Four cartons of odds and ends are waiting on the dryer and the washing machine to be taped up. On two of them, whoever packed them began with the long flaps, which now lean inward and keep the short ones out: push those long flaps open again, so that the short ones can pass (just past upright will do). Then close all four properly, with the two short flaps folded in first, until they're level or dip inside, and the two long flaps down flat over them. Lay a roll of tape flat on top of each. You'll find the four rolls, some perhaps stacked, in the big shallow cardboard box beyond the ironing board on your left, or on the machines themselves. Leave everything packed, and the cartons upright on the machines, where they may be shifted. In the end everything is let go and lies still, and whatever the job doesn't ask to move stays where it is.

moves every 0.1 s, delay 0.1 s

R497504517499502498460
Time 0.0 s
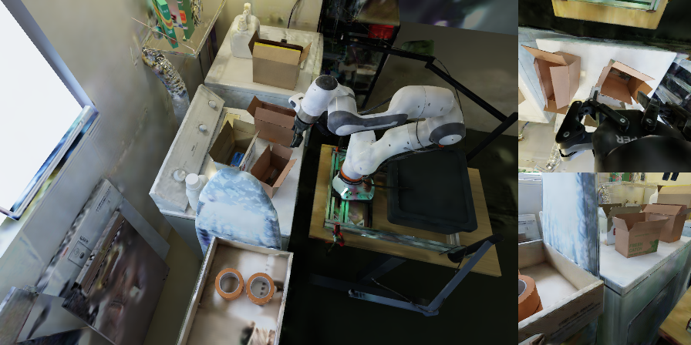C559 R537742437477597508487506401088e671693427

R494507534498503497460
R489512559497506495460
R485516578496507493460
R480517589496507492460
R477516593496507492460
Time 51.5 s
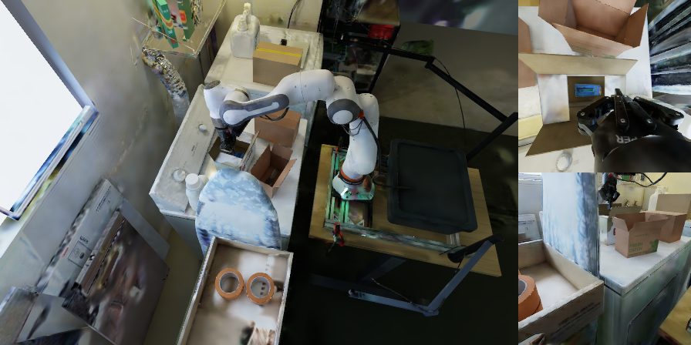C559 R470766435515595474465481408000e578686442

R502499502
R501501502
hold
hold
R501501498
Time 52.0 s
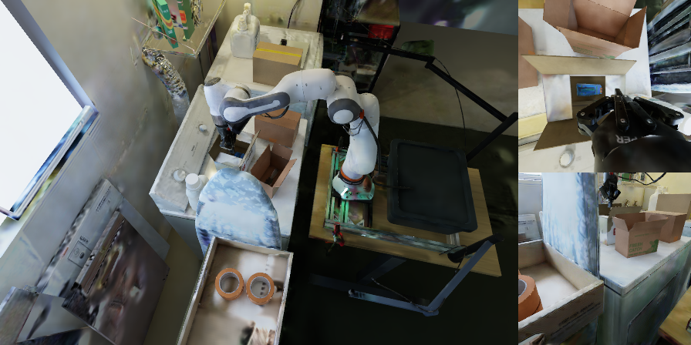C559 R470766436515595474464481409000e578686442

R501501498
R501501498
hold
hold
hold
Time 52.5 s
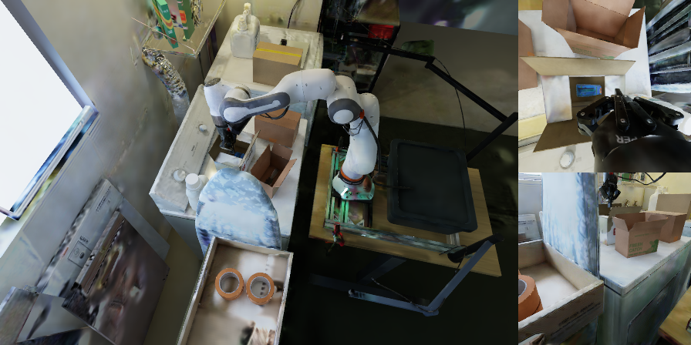C559 R470766436515595474463481409000e578686442

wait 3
R487492513504500502500
R475484526508500504500
R460475542512500507500
R449470552515499508500
R443477557516499508500
R441486558517500507500
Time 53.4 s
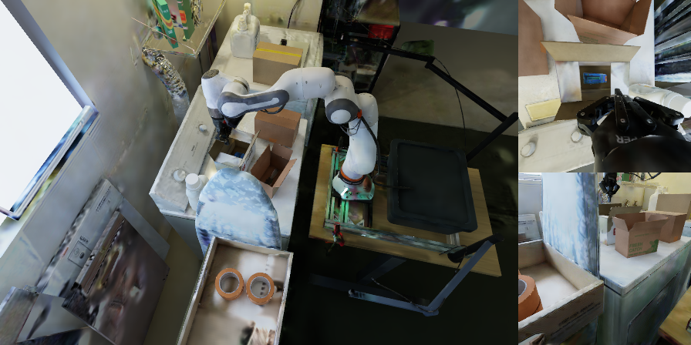C559 R460757448506599484464488407000e575688444

R446503551515500506500
R452516544513499504500
R464533529510499503500
R472545518508499502500
R497535504506498502500
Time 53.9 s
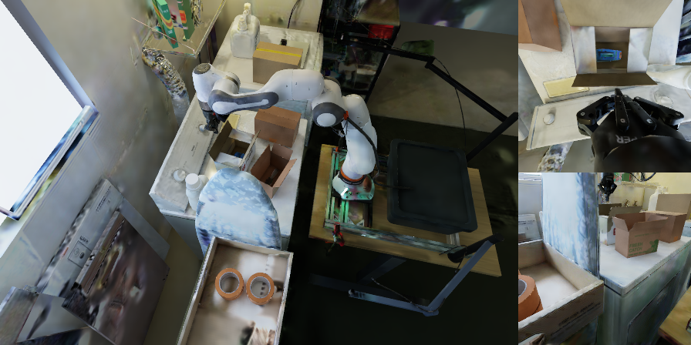C559 R447763461501600495463496407000e567694446

R519520494505498501500
R538510488505499501500
R552503485505499502500
R554510485505499502500
R552521487504499502500
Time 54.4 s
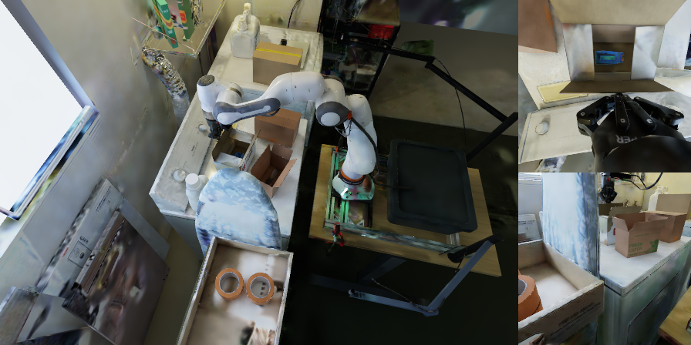C559 R453770458502600497464497407000e570691445

R541526492504499502500
R530526495503499502500
R525505499503499502500
R524482501503499502500
R539469503
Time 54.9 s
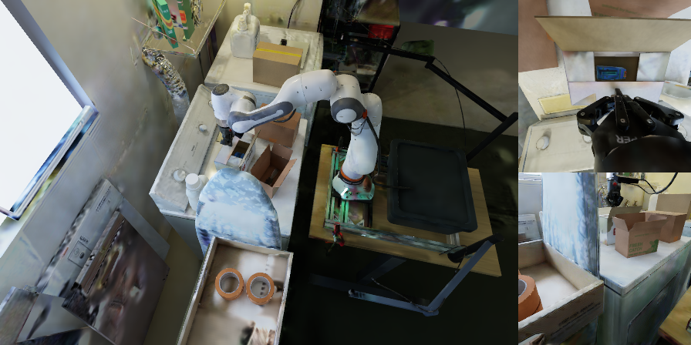C559 R466776454501600498464499407000e582683442

R553459505
R568455507
R577453507
R580462506
R581473505
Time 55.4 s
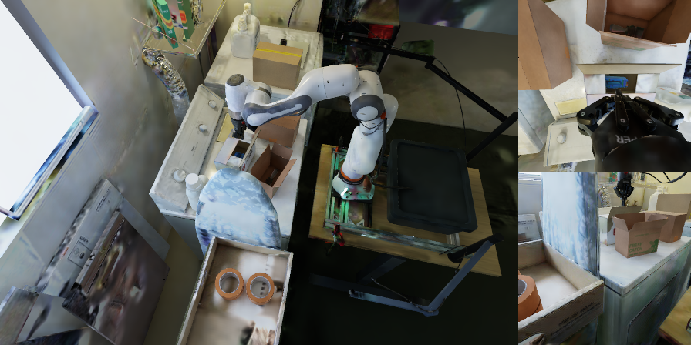C559 R485761456501600501462501407000e601677438

R571493504499497501500
R561509503499497501500
R541529501499497501500
R522542501499497502500
R490532507499496502500
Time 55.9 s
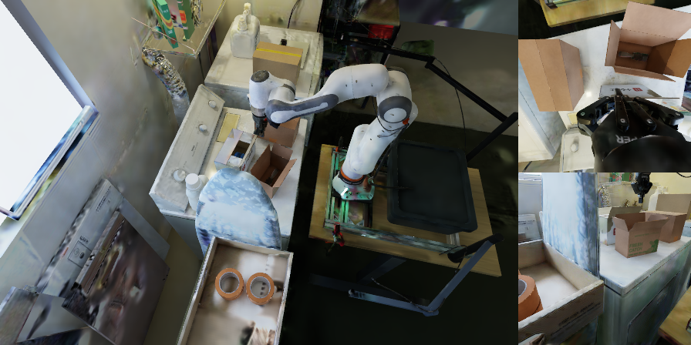C559 R506764457502600501462502408000e618674435

R466516515499496502500
R446505522499496503500
R433502526499497502500
R434514526499497501500
R437527524499496501500
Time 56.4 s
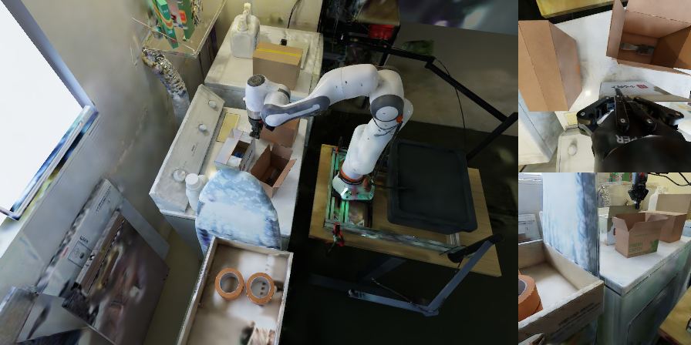C559 R495769461500600500462500408000e610675437

R450531519500496501500
R462529515500496501500
R476504510500496501500
R485480508500496501500
R492466506500496501500
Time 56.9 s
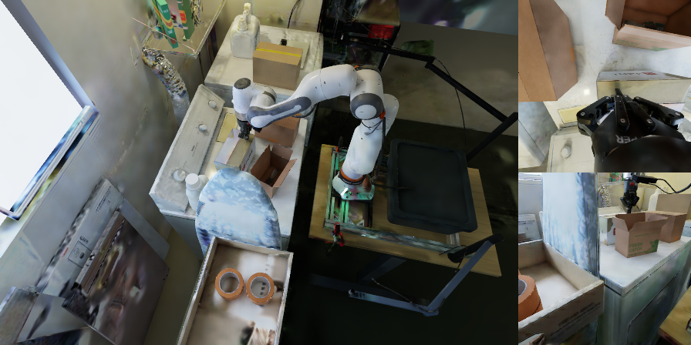C559 R484776465500600500462500408000e598677440

R498457505500496500500
R501464504500496500500
R502474503500497500500
R501486503500497500500
R500493503500497499500
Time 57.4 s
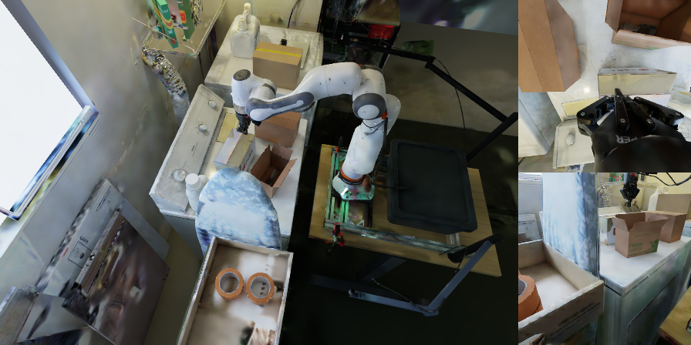C559 R484766465499600500462500407000e600677440

R499496503500497499500
R499496503500497499500
R498496503500497500500
R498497503
R498498501
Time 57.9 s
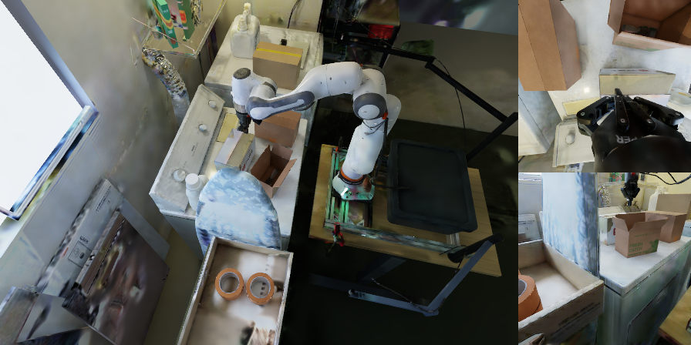C559 R484765466500600500464500407000e600676440

hold
R498501498
R498502499
R499502500
hold
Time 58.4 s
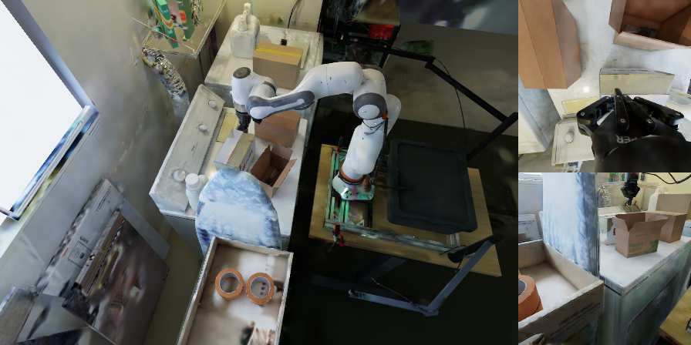C559 R484765466500600500465500406000e600676440

hold
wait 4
R515500498500501500500
R531500497500503500500
R556500494500505500500
R579499491500507500500
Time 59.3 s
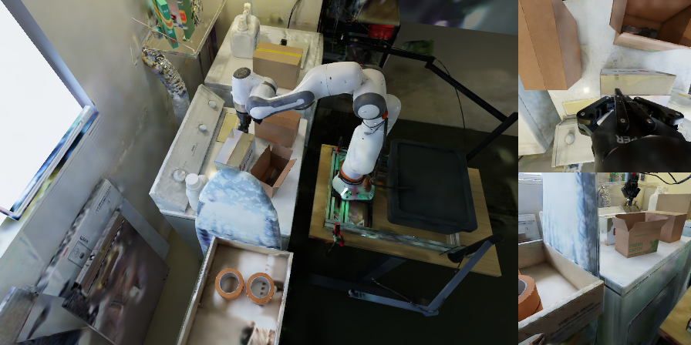C559 R487766466501600500464500407000e605676439

R594498488500509501500
R603498486501510502500
R604500485501511502500
R603503485501511503500
R589505488501510503500
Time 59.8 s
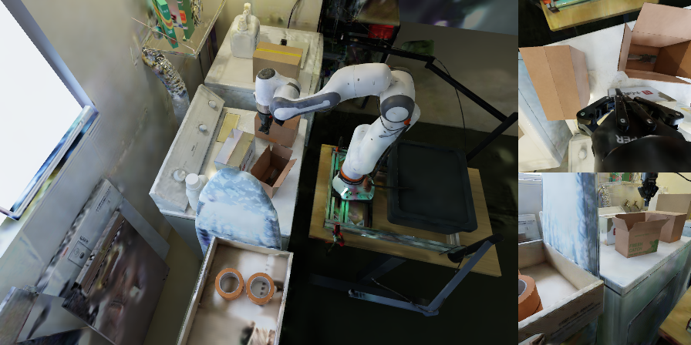C559 R516765463502600499456500410000e627675434

R575506490501509503500
R551506493501507502500
R532506495502505502500
R518505498502504501500
R511505499501504501500
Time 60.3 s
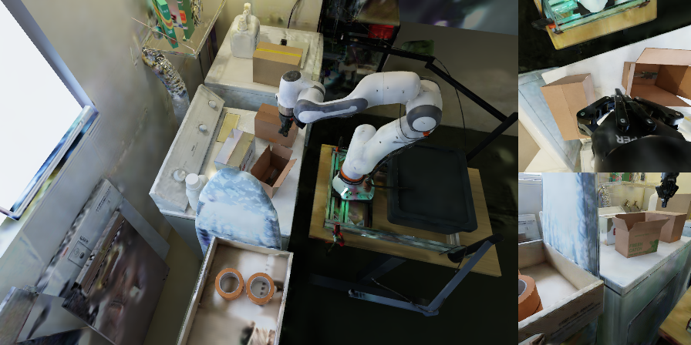C559 R533765461500600499452499412000e647679429

R508505500501504500500
R507504501501503500500
R506503501502503501500
R505501500
R502500500
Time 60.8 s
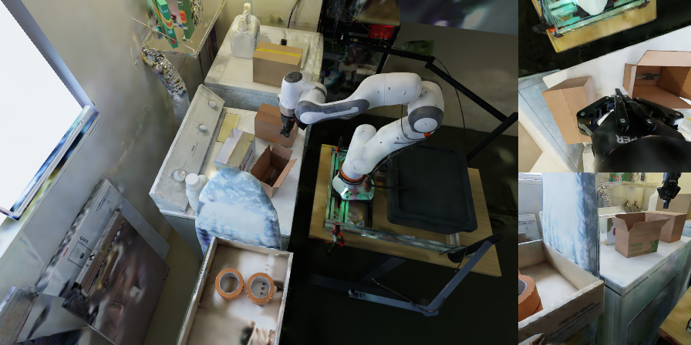C559 R535766461501600499450499413000e648680428

hold
hold
R497501502
R497501502
R498501501
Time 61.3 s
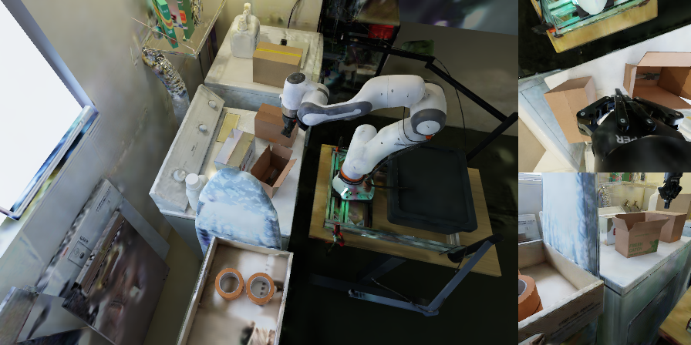C559 R536766460500600500449500414000e650681426

R498501501
hold
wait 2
R499514501
R499527501
R499539501
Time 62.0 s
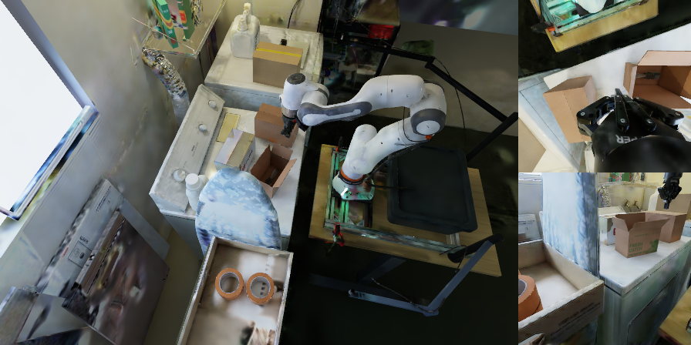C559 R535768461499600500449500414000e649680427

R500545500
R493531488
R486516476
R478500464
R473491455
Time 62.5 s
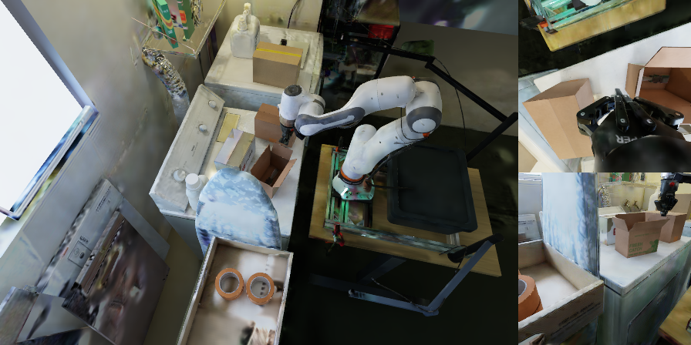C559 R533779457500600502450502414000e645679427

R471496453
R471504454
R474516459497500499500
R476523463497501499500
R480524471496501498500
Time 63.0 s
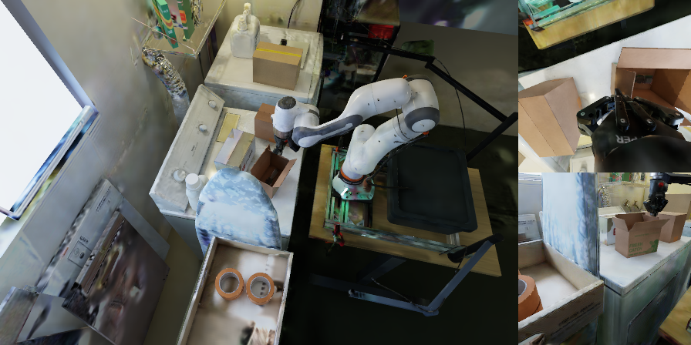C559 R526781444498600503450502413000e640677428

R484521477496501498500
R487500481496501499500
R488480483496501499500
R482468471493501501500
R479465459489501500500
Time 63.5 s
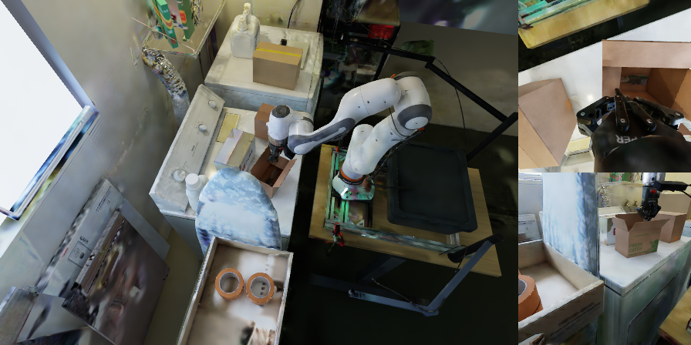C559 R521785438498600501450500413000e633676429

R475465446486500500500
R472466439484500499500
R469467435483500498500
R467468434482500498500
R465472433482500497500
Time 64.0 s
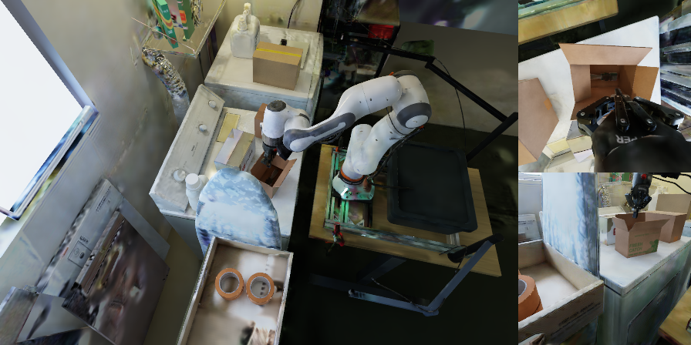C559 R511773420493599486451485414000e631675431

R464476432482499497500
R467491437483499497500
R470504442485499497500
R474520451487499498500
R474531456488499499500
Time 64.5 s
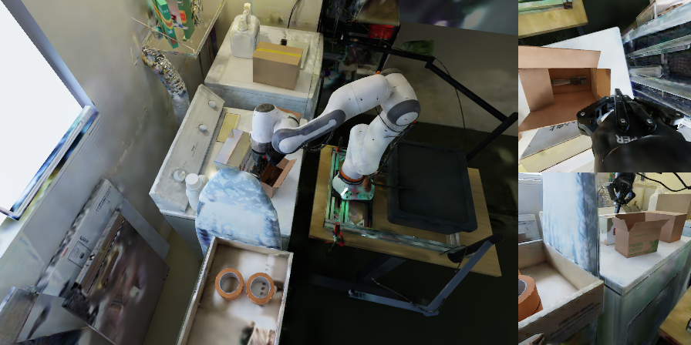C559 R499769398493594467450468419000e619674432

R489525482491499499500
R502514506494498499500
R514501526496498500500
R522492538497499501500
R530494541497498501500
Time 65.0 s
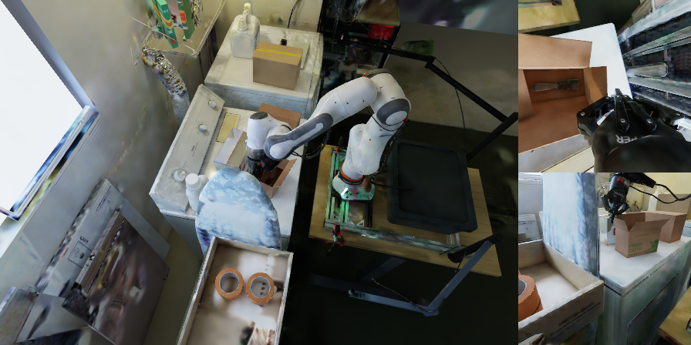C559 R497778400494593463449465421000e613674433

R536499540497498501500
R535510532497498500500
R532520523496498500500
R524522513496497500500
R516521507497498501500
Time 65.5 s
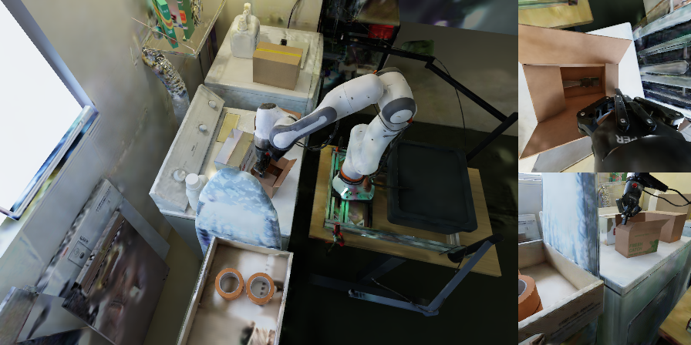C559 R506783413495592462449465421000e619674434

R511499502497498501500
R508478498497498501500
R508461496497498502500
R511449496497498501500
R511457497
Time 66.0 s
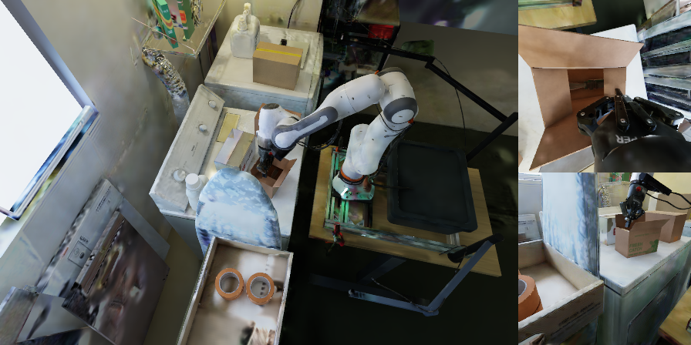C559 R508781414494592461451463421000e622674434

R510469498
R509482499
R508491500
R507494500
R507494500
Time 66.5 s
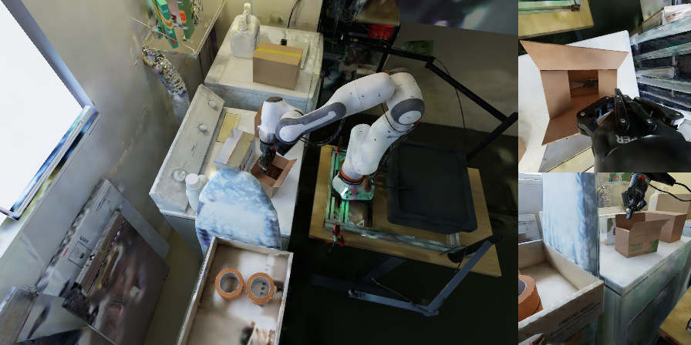C559 R509774413493591460451462421000e627675433

R505494500
R503494500
R501495499
R501497499
hold
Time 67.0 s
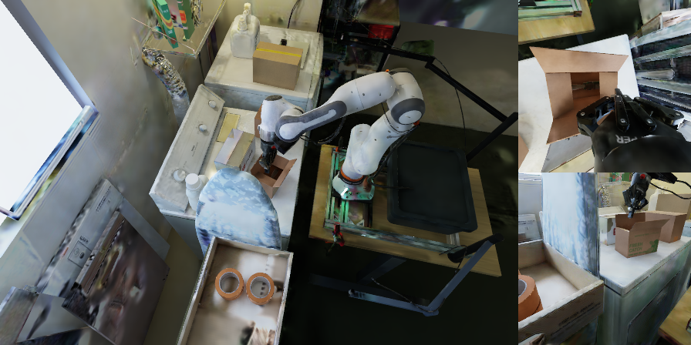C559 R510773414495591460451462421000e628675434

hold
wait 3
R515498498506500500500
R530495497511500499500
R548490495517500498500
R562486493522501498500
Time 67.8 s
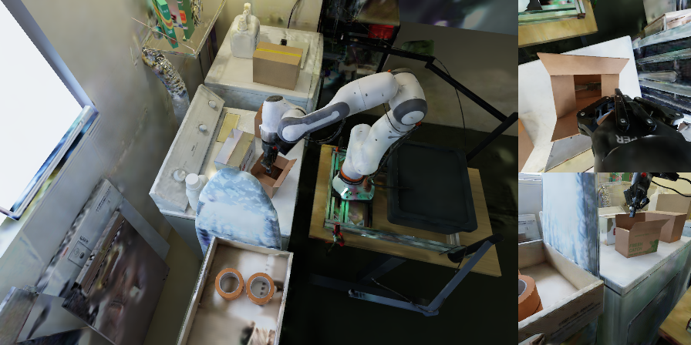C559 R515772413498594467451470418000e634676432

R569489494524501499500
R571493496524501500500
R562507499521501501500
R553519502518501501500
R534534504512501501500
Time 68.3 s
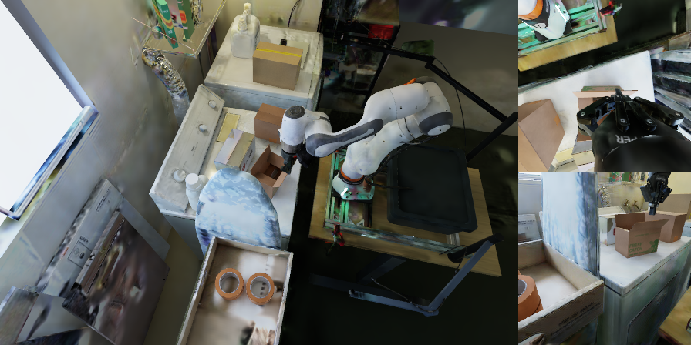C559 R536768410501600491450493413000e652681428

R520544504508501501500
R493531513504500501500
R471516520
R452504526
R441499530
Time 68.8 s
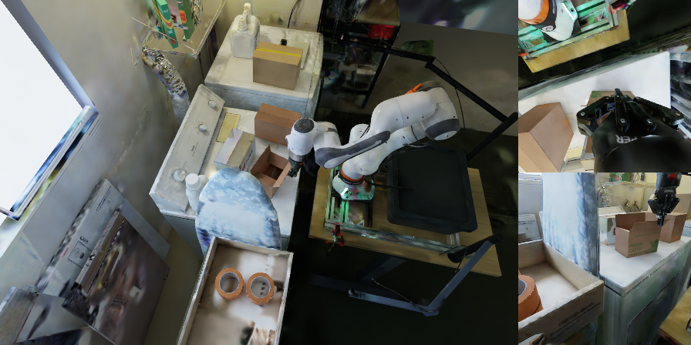C559 R541777413500600501449501414000e657684426

R439510528
R441524526498497499500
R454531518498497498500
R466532511498497498500
R472508507498496499500
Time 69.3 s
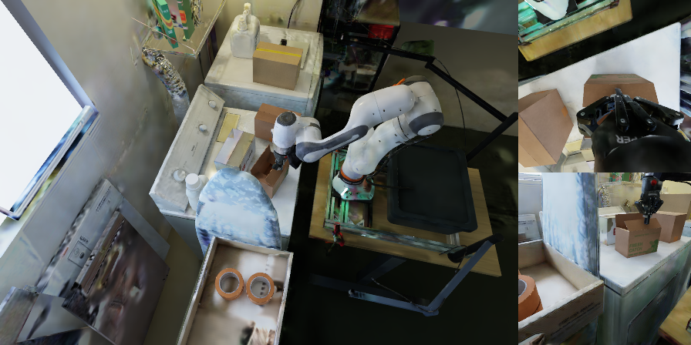C559 R524782423500600501447501415000e640677426

R474484507499496500500
R466464513499496501500
R461454519499496501500
R457455523499497500500
R454461525498497498500
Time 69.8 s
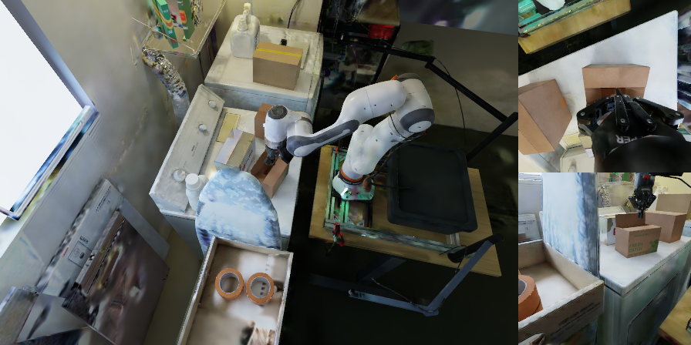C559 R515771428498600502447500415000e632676427

R451477526498496497500
R447492526498496497500
R453510521498496497500
R461523516498496497500
R471537510498496497500
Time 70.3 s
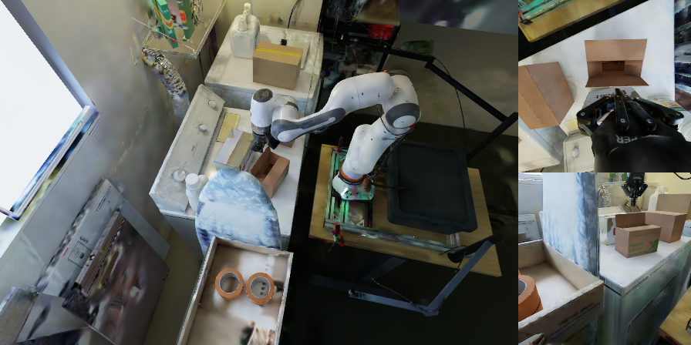C559 R501765437499600501446501416000e620674430

R476546507498496499500
R498537493498496500500
R521526481499496501500
R535525474499496502500
R542527469499496503500
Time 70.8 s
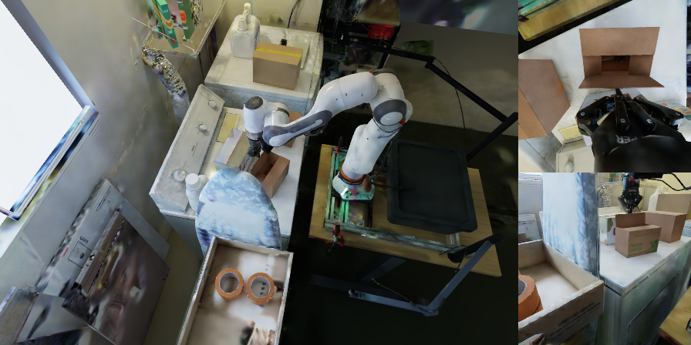C559 R500776437503600501448502415000e613674432

R536527475499498504500
R527526482499499504500
R516506487498500504500
R508486489497500503500
R503469488497500504500
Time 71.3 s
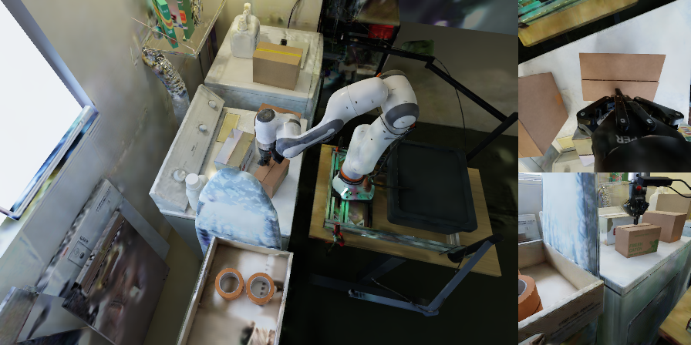C559 R511782431503600502450503413000e622674429

R504459486497500503500
R504468487497500501500
R504480489
R502493491497500500500
R501500491497500499500
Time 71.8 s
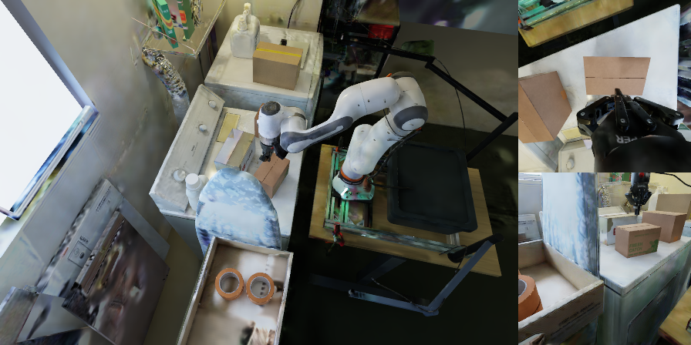C559 R512771429499600503450502414000e628675428

R500502491497500499500
R500502491497500499500
R499502493
R499502495
R499502497
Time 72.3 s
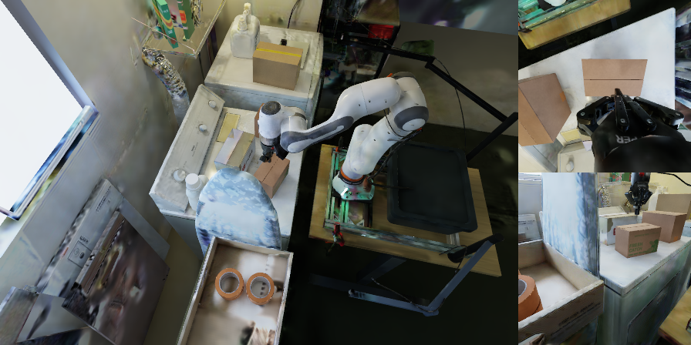C559 R512771428500600501449501414000e629675428

R499502499
R498501501
R498500502
R498500502
R498499502
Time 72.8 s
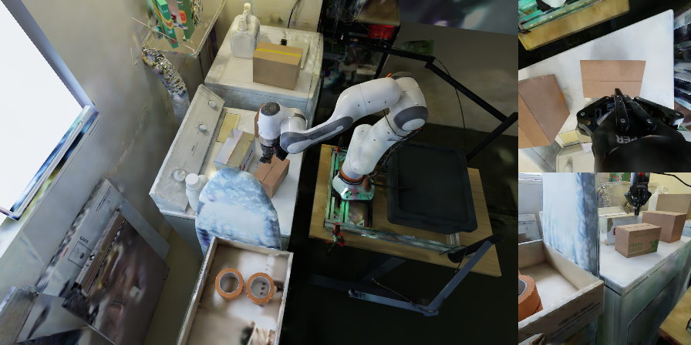C559 R512772427500600500449500414000e628675428

R499499502
hold
hold
hold
hold
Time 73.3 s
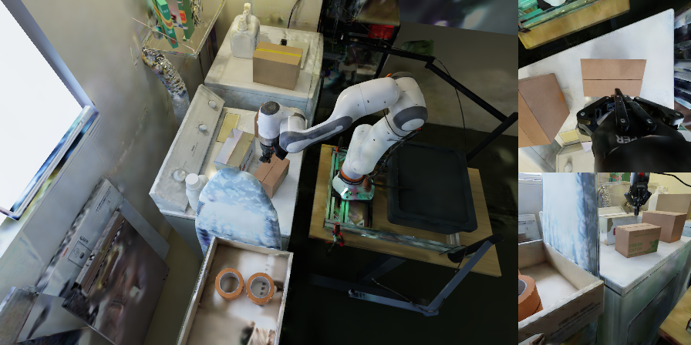C559 R512772427500600500450500414000e628675428

hold
R501500498e502500500
R503498493500499501500e505500502
R505495485501498501500e508501505
R509492476502497501500e513501509
R514488467503496502500e519502513
R520485462504496503500e524502519
R525482459505496504500e528503524
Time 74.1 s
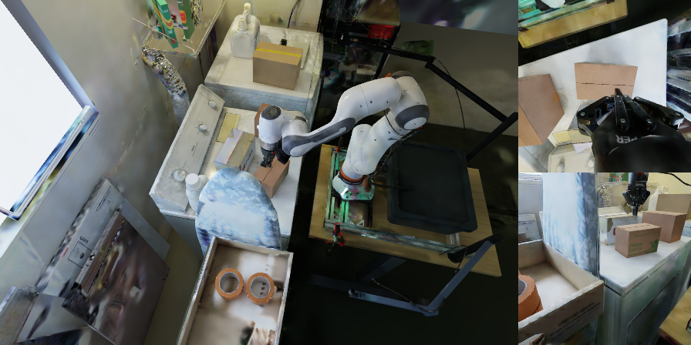C559 R514770417500600500455500411000e630675430

R530481457505496505500e529504530
R534481457505496505500e528506536
R538483457504496506500e526507543
R541485457503495506500e521508548
R544488459502495506500e516509553
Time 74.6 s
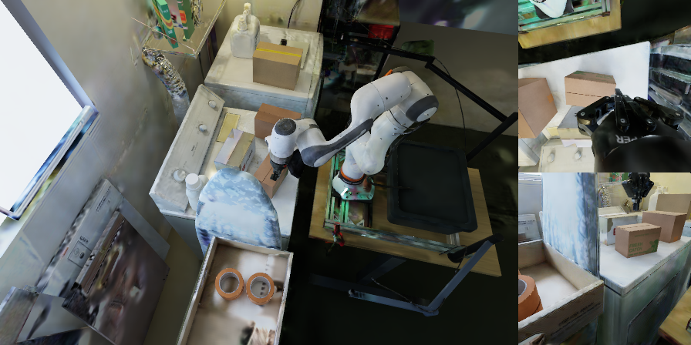C559 R522763400496600504462502407000e635676439

R545490461501494506500e509510556
R546492463501494505500e502511557
R545494466500494505500e494512557
R543497470499495504500e488513555
R541499473498495504500e483513552
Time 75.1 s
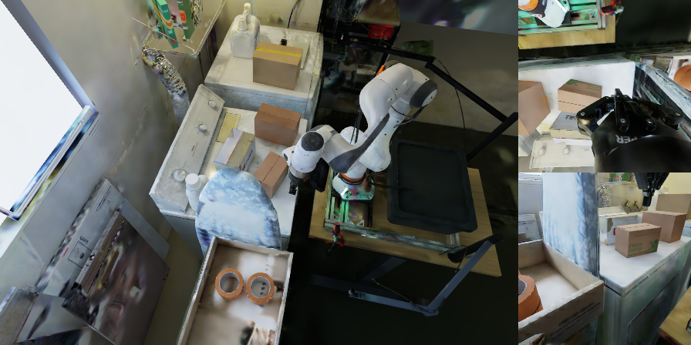C559 R539758381491599504473501404000e635679456

R537501478498496503500e480513548
R534503482498496503500e478513542
R529504486498497502500e479512537
R523505490498498502500e481511530
R516505495e486509524
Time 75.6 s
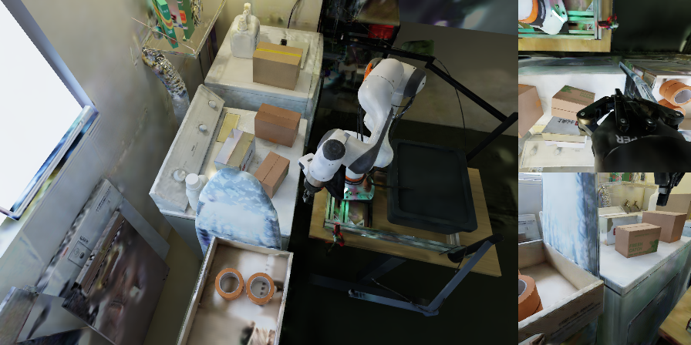C559 R550757372489599502480499402000e630681467

R510505500e490507518
R506505503
R504505504
R503505504
R503505503
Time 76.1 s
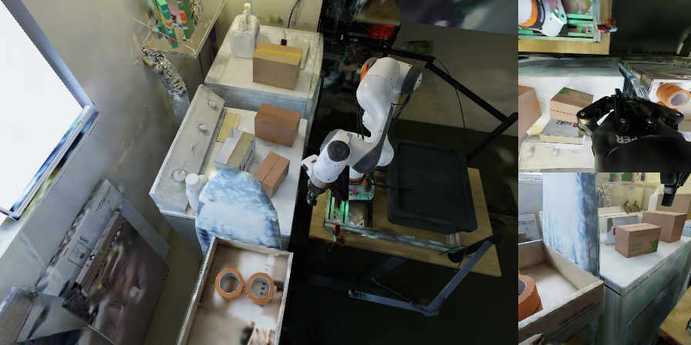C559 R552757372489599501480499402000e627682470

R503504502
R503502501
hold
hold
hold
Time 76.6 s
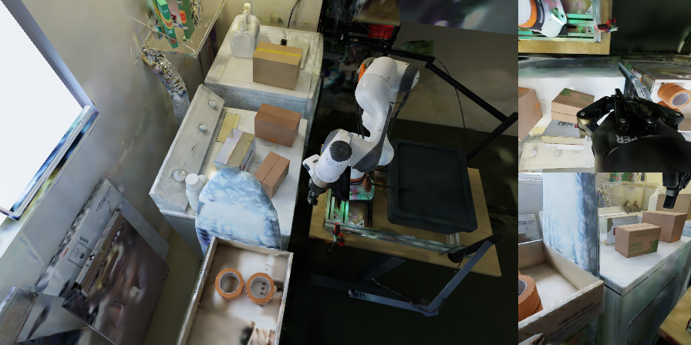C559 R553758373488599501479498402000e626683472

R498500499
R498500498
R498501498
R498501498
R498501498
R498501498
R498501481501498500540
R498501463501496500540
R497501437503494500540
